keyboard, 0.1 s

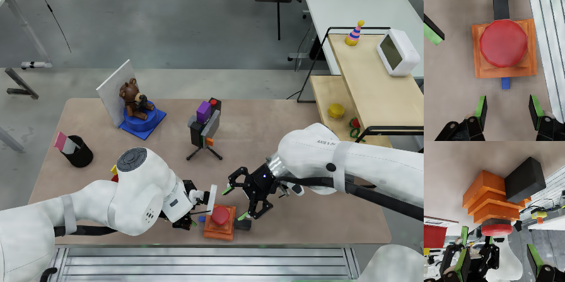R 70 762 254, -68 63 -38, 49 1 -87, 81. L -41 814 247, 35 94 -5, -15 0 -99, 62. Camera 879, 1 85 53, 100 -2 0

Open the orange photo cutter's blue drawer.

R> d1 k1 e3 j1 L> d1
